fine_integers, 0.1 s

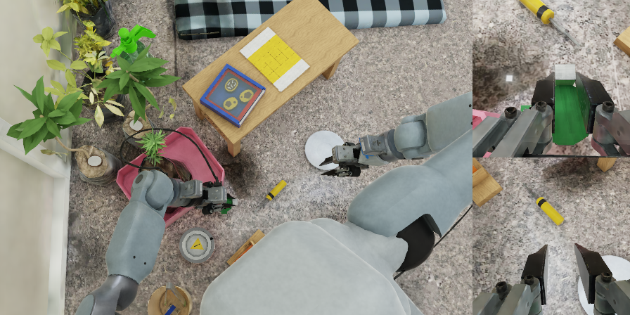R 160 -355 181, 33 47 -82, 82 -57 -1, 26. L 269 -115 70, -42 -51 -75, -78 63 1, 18. Camera 96 18 1436, 19 -16 -97, -65 -76 0
15985,-35504,18070,-24448,-12676,-7664,2590,26874,-11520,7025,10655,-22110,3903,1796

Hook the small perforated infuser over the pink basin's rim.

16005,-35500,18076,-24454,-12665,-7666,2578,27826,-12002,11172,11279,-21811,4245,517
